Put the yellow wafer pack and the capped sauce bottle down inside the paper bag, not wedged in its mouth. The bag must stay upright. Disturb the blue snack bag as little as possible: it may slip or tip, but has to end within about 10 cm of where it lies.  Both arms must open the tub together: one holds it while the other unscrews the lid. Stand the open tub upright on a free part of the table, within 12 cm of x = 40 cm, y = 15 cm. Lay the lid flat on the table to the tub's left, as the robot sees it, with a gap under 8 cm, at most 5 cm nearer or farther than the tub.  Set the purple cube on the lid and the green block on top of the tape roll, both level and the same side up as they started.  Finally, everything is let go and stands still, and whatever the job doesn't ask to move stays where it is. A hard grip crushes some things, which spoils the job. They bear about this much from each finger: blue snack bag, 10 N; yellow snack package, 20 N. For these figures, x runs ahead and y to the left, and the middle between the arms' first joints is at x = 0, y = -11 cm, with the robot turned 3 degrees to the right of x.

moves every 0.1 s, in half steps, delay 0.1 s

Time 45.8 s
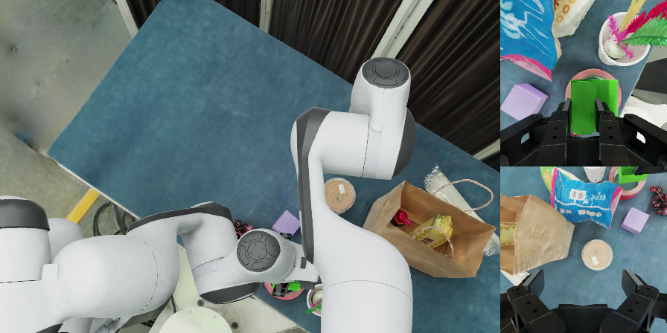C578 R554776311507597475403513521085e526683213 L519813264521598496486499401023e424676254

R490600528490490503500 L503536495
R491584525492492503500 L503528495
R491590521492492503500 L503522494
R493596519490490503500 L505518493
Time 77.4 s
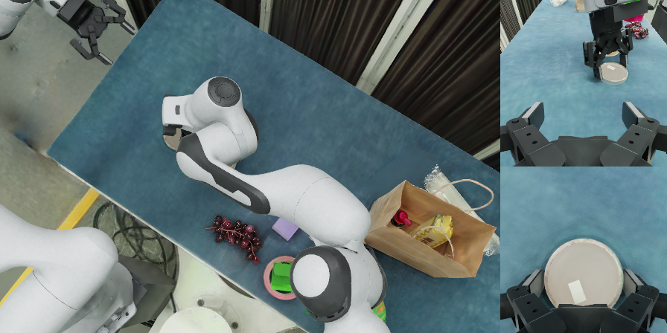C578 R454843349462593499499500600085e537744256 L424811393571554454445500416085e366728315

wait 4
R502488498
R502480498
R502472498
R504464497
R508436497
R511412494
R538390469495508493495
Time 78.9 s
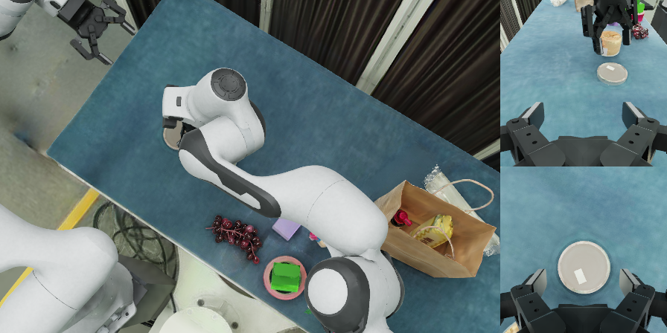C578 R458824348463593503504499600080e543732251 L424811393571554454445500416085e366728315

R569472418490518487500
R562476423492520489500
R560472425493522491500
R568466422492524489500
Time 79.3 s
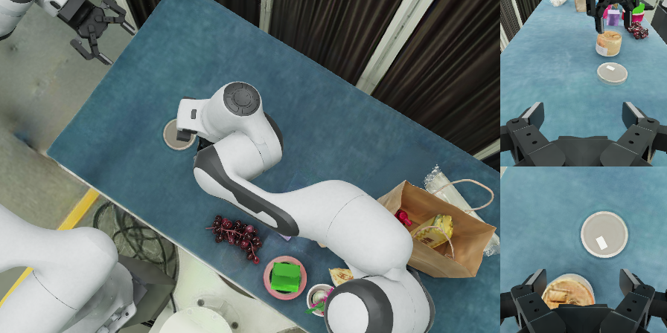C578 R469820338469595502512501599080e550721243 L424811393571554454445500416085e366728315

R557470434495520491500
R563470431494520489500
R567472428494522489500
R572472421494524487500
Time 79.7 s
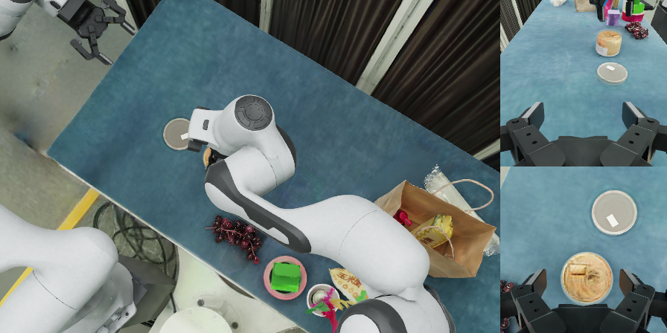C578 R477817331473596503519503598080e553713235 L424811393571554454445500416085e366728315

R561476433494522489500
R565478430496522486500
R567480428496524486500
R574480421494526487500
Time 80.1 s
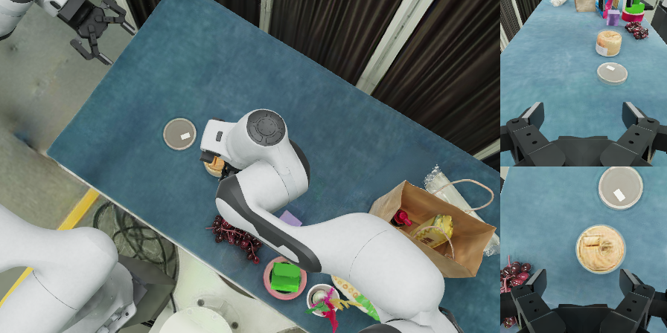C578 R485814324476597503526504596080e555707228 L424811393571554454445500416085e366728315

R561484433494522489500
R565488430494522487500
R567490428496522486500
R572492423496524484500
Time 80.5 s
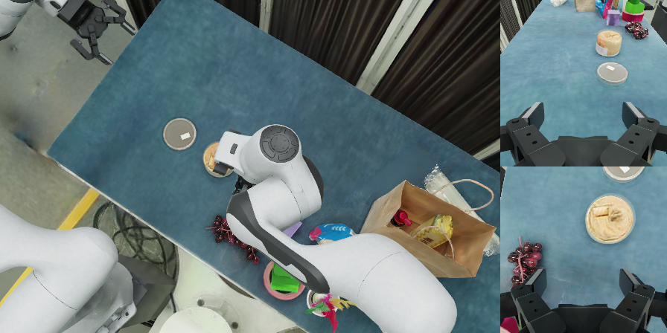C578 R495812315481598503535504594080e556699218 L424811393571554454445500416085e366728315

R562494435496522486500
R565498432496524484500
R567500430494524485500
R574502423494526485500
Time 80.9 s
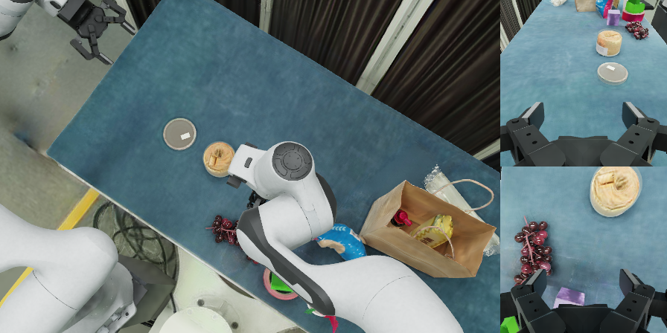C578 R504811307485599503542504590080e555693210 L424811393571554454445500416085e366728315

R562502437496522486500
R560516439496524484500
R553526444496526484500
R549532447494526485500
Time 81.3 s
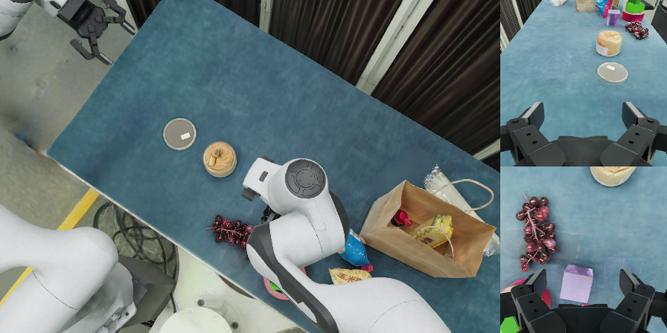C578 R512811300489599503549503587080e553689202 L424811393571554454445500416085e366728315

R544530452494524485500
R543526460496520484500
R534526471498518486500
R528526480498516488500
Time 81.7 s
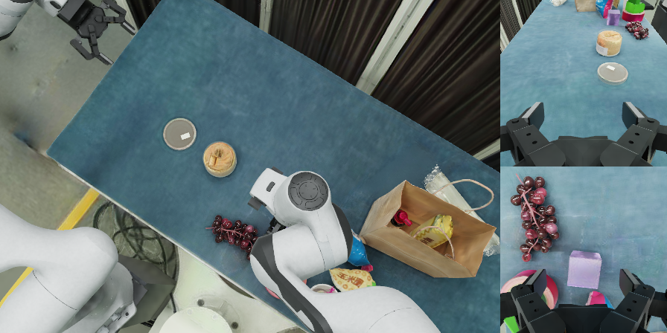C578 R517816293493600501557503582080e550687200 L424811393571554454445500416085e366728315

R522526485498514488500
R519526489498512488500
R515524494498512488500
R515522494500510488500
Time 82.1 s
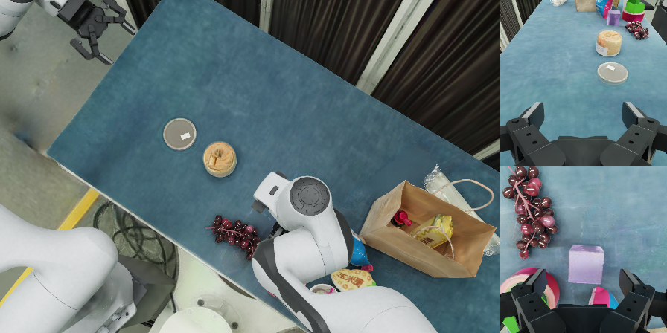C578 R519819291494600500561504580080e548686201 L424811393571554454445500416085e366728315

R516520496500510488500
R516512496500508488500
R516506496501506490500
R516502498501506490500
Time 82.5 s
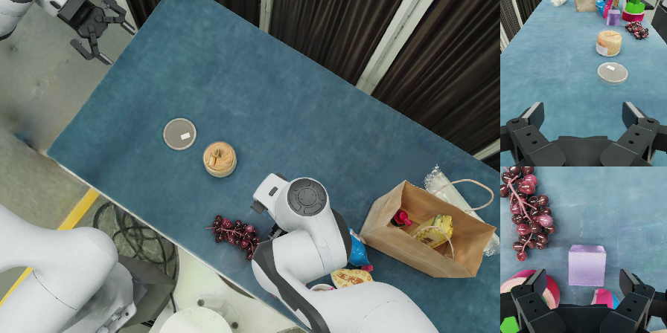C578 R519822291495600499562504578080e548687203 L424811393571554454445500416085e366728315

R516500498501506490500
R516500498501506490500
R516500498501506490500
R514500498501504492500
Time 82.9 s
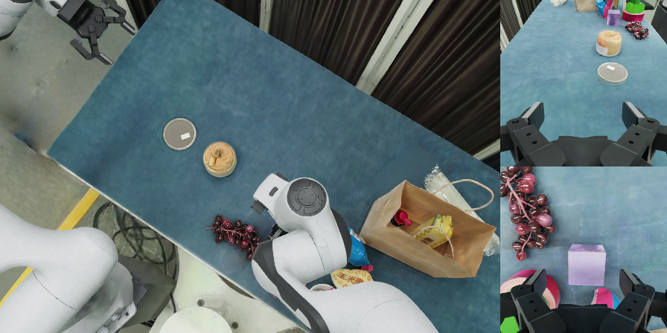C578 R520822291496600499563503578080e547687204 L424811393571554454445500416085e366728315

R510500499501502494500
R504500497
R499502496
R497502496
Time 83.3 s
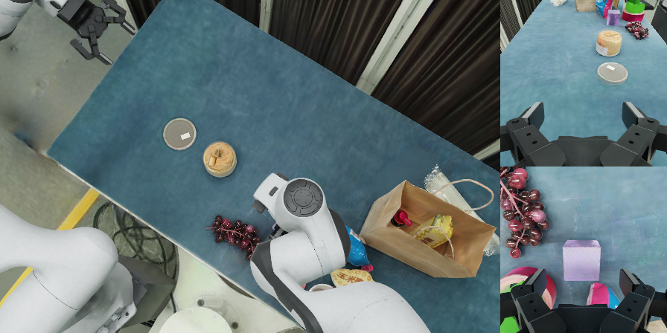C578 R521822291500600500564500577080e544685204 L424811393571554454445500416085e366728315

R498502498
hold
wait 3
R496518501
R496534501
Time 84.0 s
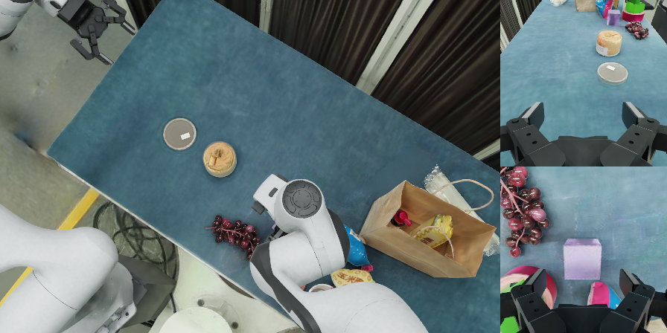C578 R521822290501600500564500577080e544685204 L424811393571554454445500416085e366728315

R494548501500502502500
R488556500
R482558500499502506500
R480560503497500508500
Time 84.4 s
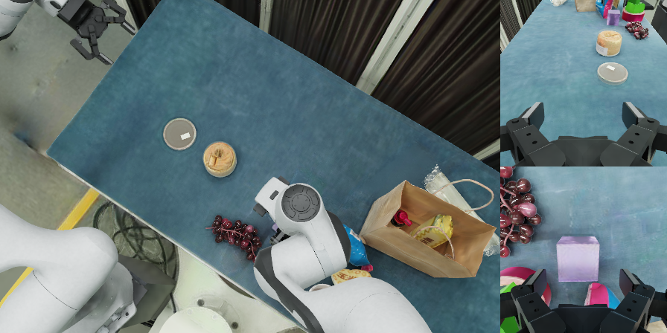C578 R523827290503600501565497576080e544686207 L424811393571554454445500416085e366728315

R480560505497500508500
R483560506497500508500
R483544510497502508500
R486530514497502508500
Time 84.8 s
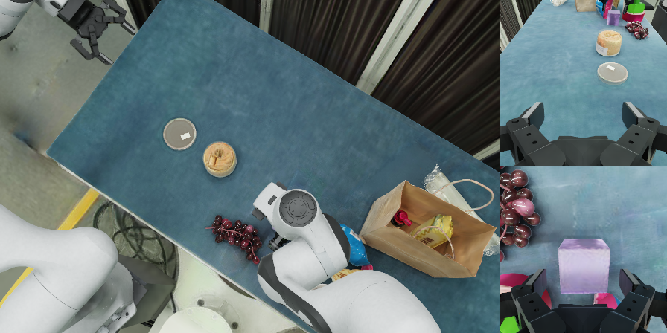C578 R522834289503600501564498577080e546689212 L424811393571554454445500416085e366728315

R488518516499500506500
R490512516
R492510513499500504460
R489510512499500504460
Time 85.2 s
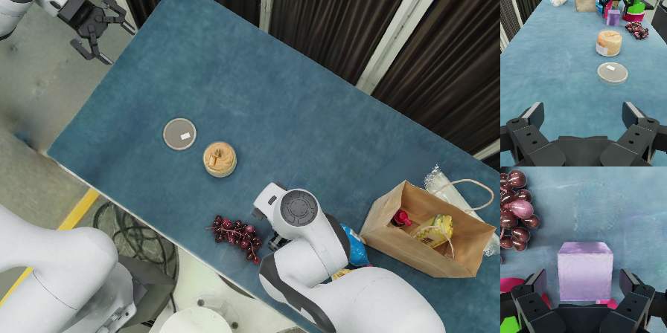C578 R522836289502600500564499577080e548691213 L424811393571554454445500416085e366728315

R491510509499502504460
R495510507498500502460
R498508502498500502468
R498508498498500502470
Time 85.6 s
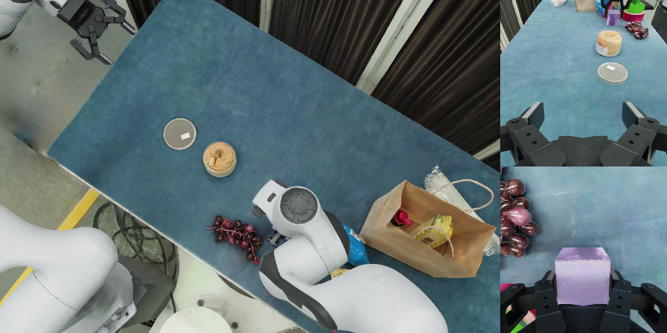C578 R521837291500600501565499576048e549692214 L424811393571554454445500416085e366728315

R497508496498500500470
R497508496498500500470
R497508496
R497508496
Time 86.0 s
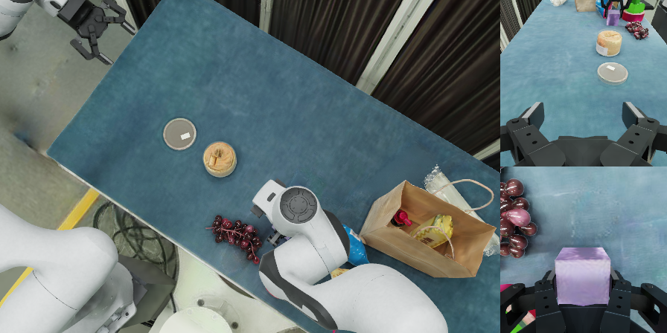C578 R521837291501600501565499576048e549692214 L424811393571554454445500416085e366728315

R497508496
R497508496
R497484496
R497460496
R497428496
R499400496
R493390509
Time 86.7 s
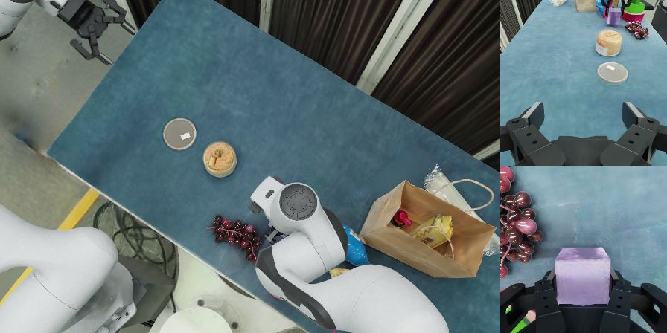C578 R518832293497600501566501575048e549691212 L424811393571554454445500416085e366728315

R484392516497496492490
R467418525496496488490
R454442531494496489490
R446458536495496491490
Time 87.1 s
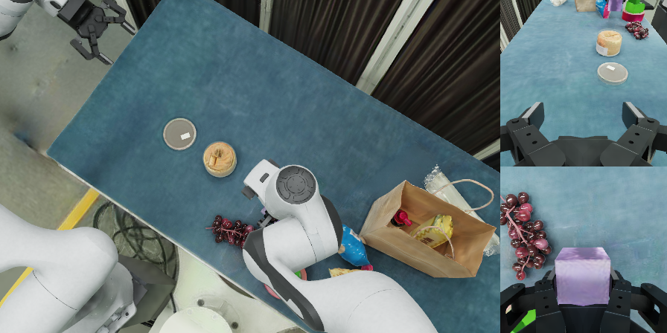C578 R513818299496600502565501576048e546687207 L424811393571554454445500416085e366728315

R459474524495498493490
R455476528495500493490
R450478533495502495490
R441476542495502497490
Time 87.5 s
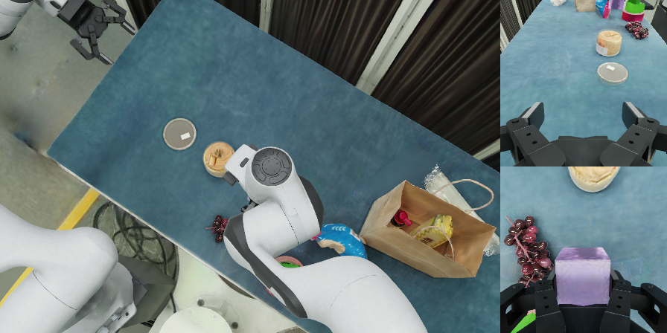C578 R505813305499600502564499577048e542687212 L424811393571554454445500416085e366728315

R448480533
R442484536
R439488541494502503490
R432490548494502503490
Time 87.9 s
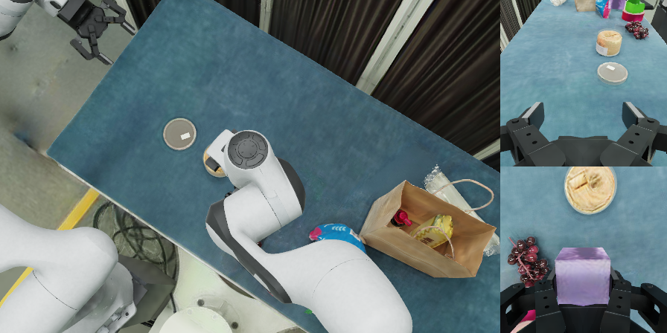C578 R498810312501600502564497576048e539689217 L424811393571554454445500416085e366728315

R443492538495500505490
R437496543
R438498549
R431500558
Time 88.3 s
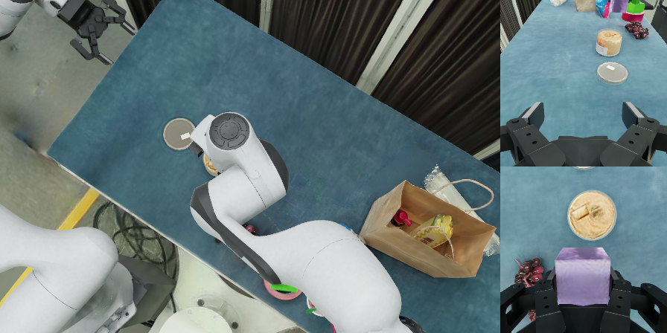C578 R490809318500600501565499576048e538692223 L424811393571554454445500416085e366728315

R444500546
R438502549
R437504553
R432504562
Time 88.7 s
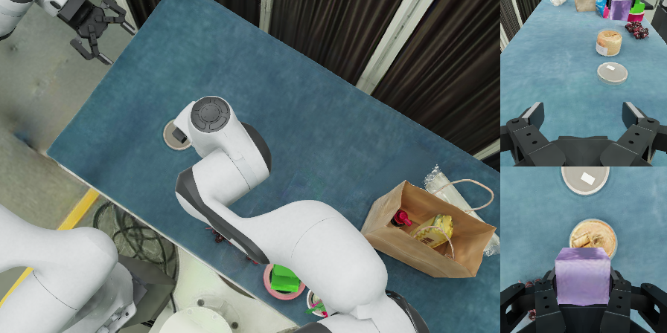C578 R480811326499600500565500576048e535699233 L424811393571554454445500416085e366728315

R443500552
R441502555
R439504559
R432506566
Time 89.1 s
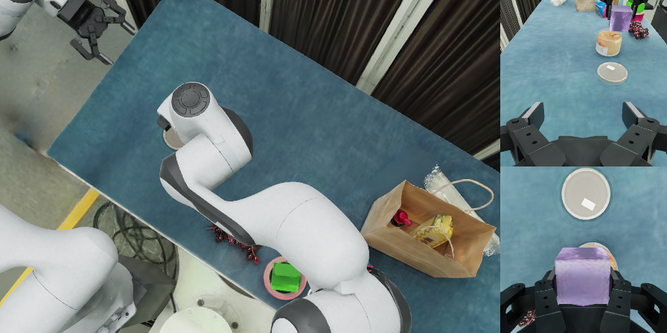C578 R471814334500600499565501576048e530706241 L424811393571554454445500416085e366728315

R443500554
R439502555
R437504559
R434504566
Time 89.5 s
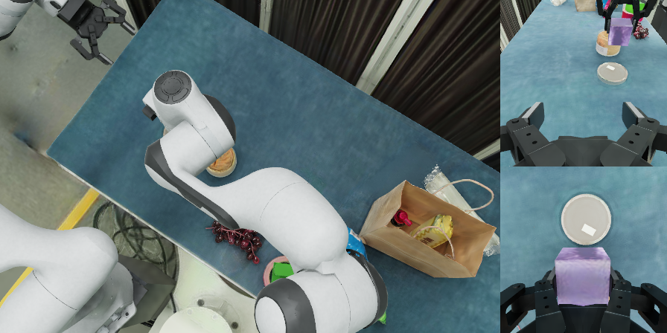C578 R463819341500600499565501576048e524714248 L424811393571554454445500416085e366728315

R443498556
R456508544
R470512534
R481512527
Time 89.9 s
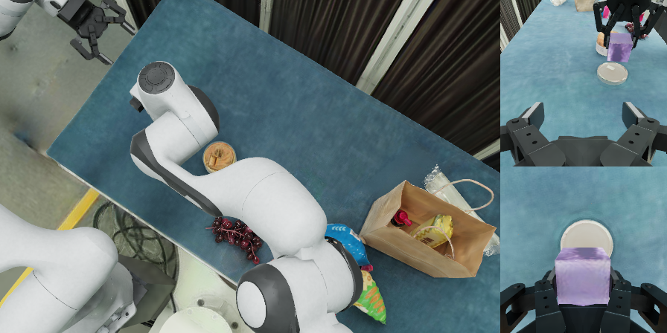C578 R456825346501600498565501576048e518722253 L424811393571554454445500416085e366728315

R487506524
R489498520
R487490520
R486484518506498503490
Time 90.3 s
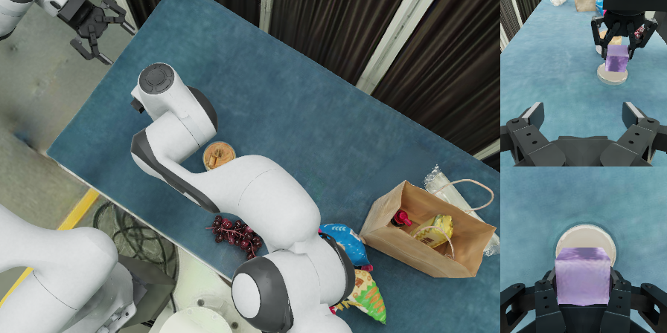C578 R456832347501600497565502576048e516727255 L424811393571554454445500416085e366728315

R486482518506498503490
R486478518506500503490
R486480518506500503490
R486484518507498505490
